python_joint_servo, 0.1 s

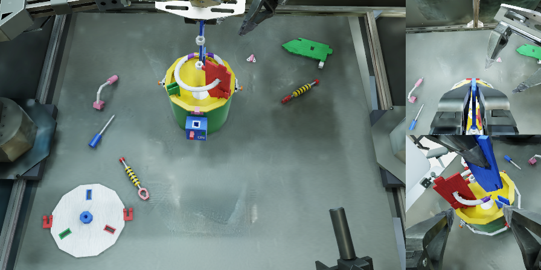R joints -47 22 -4 65 89 -87, 175 -35 228, -71 57 -41, 70 62 -35, 63. L joints 7 18 -24 30 90 -79, 158 22 265, 51 -3 -86, -5 -100 0, 4. Camera -374 3 836, 44 2 -90, 3 -100 -1
right.servo_j([-0.825, 0.376, -0.074, 1.129, 1.550, -1.517])
right.gripper.move(0.063)
left.servo_j([0.124, 0.315, -0.417, 0.515, 1.566, -1.379])
left.gripper.move(0.004)

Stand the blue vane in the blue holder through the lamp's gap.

left.servo_j([0.123, 0.297, -0.364, 0.516, 1.527, -1.396])
left.gripper.move(0.000)
